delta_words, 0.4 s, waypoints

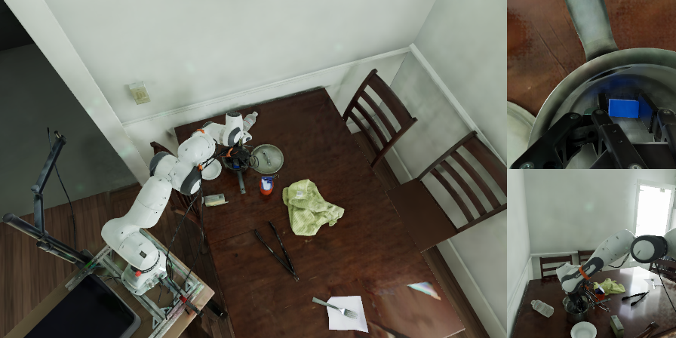R -99 1663 856, 1 93 -38, -99 7 15, 37. Camera 1692, 0 89 45, 100 0 0

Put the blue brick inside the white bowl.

R right 2 down 9 away 7 tipaway 1 cw 1 close 36
